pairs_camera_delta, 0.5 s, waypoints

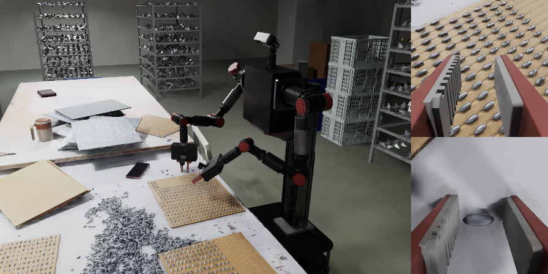R -116 188 2041, 1 93 38, -97 -8 22, 27. L -48 201 1715, -75 54 37, 21 -34 92, 20. Camera 888, 0 -94 -34

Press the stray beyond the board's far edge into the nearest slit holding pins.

R: position x=+1 y=+0 z=+0 rotation rx=+0.1 ry=+0.0 rz=-0.1 grip=-11 | L: position x=+1 y=+1 z=+4 rotation rx=-0.1 ry=+0.1 rz=+0.0 grip=-1
